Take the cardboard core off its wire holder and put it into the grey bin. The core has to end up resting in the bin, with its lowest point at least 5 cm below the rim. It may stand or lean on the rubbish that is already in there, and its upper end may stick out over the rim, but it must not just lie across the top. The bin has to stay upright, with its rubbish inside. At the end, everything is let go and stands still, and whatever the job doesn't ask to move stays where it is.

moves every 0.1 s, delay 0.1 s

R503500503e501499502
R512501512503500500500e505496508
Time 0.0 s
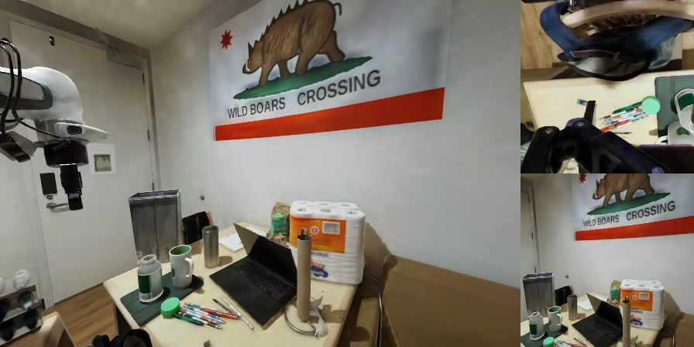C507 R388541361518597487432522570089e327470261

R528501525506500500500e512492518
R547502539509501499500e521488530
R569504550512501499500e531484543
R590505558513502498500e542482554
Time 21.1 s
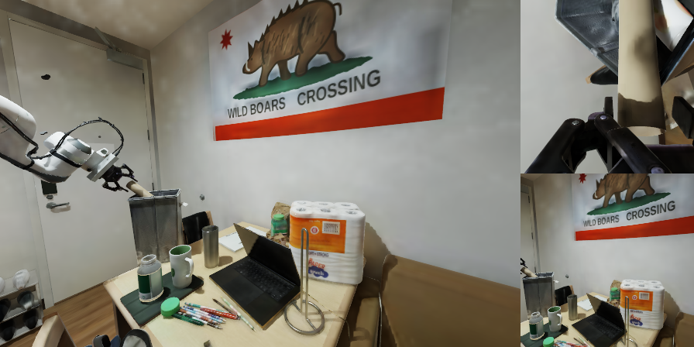C507 R335544487545568558447573457069e337484334

R468451455499501499520
R477462461499502498510
R488478471
R499494484
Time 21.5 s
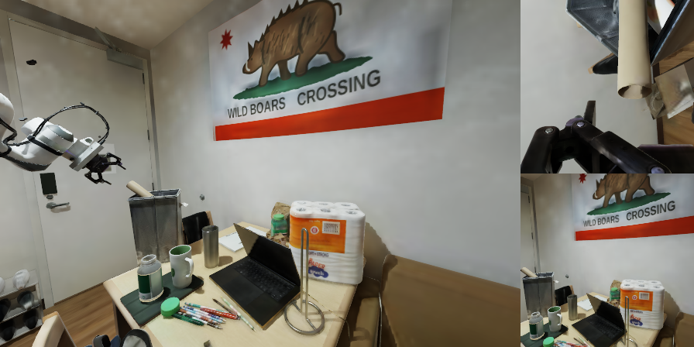C507 R326532478544567559447573457089e337479328

R505504493499503499500
R506507497
R505505498
R504502500
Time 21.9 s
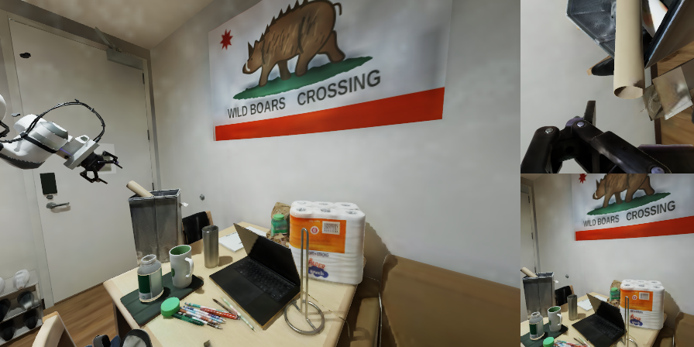C507 R326532475545568558447573456089e337477325

R502499501
R500499501
R499498502
R498498502
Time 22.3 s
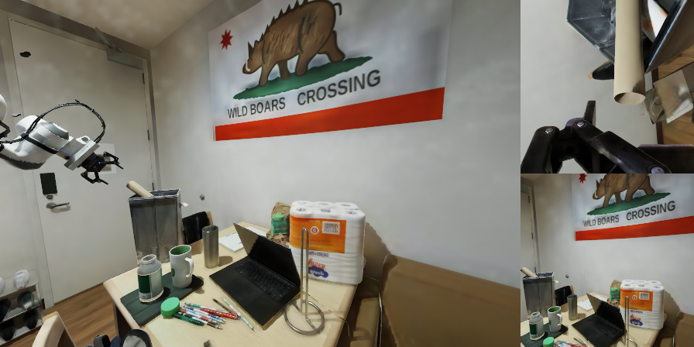C507 R327532475546567558447573457089e337477325

R498498502
R498498502
R499499502
R500500502
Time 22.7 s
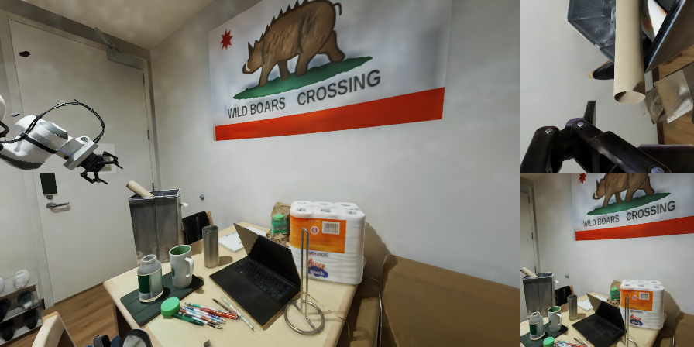C507 R327532475547567558447573457089e336477325

R500500502
R500501502
R500501502
R499501502
R499501501
R500501501
hold
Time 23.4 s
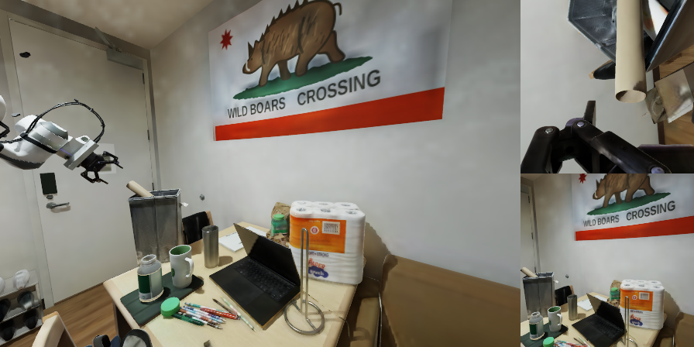C507 R327532475547567558447573458089e336478325

hold
hold
hold
hold
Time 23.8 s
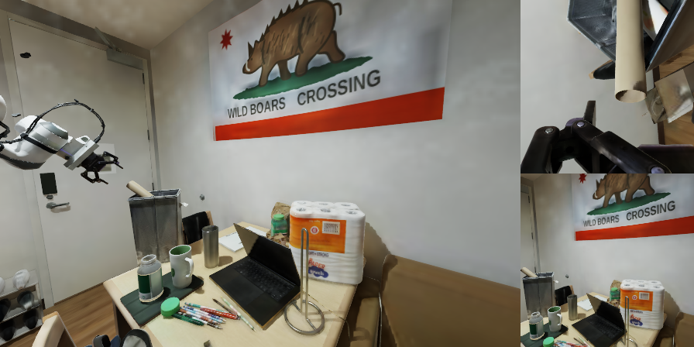C507 R327532475547567558447573458089e336478326

hold
hold
hold
hold
